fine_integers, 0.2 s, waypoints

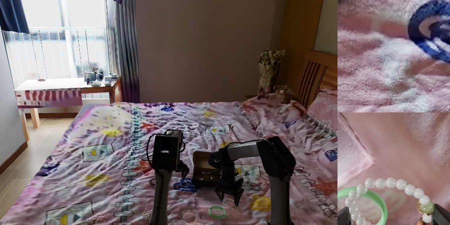R 261 -103 88, -5 -10 -99, -64 -76 11, 68. L 416 141 106, 0 3 -100, 20 -98 -3, 98. Camera -704 233 897, 93 -6 -36, -6 -100 0
26074,-10309,8808,28461,-10304,-257,6812,41620,14057,10586,-31007,-3077,-7,9754

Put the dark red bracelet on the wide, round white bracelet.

25625,-6092,9188,26808,-14181,654,6265,44636,17115,11313,-30792,-3170,-574,9820
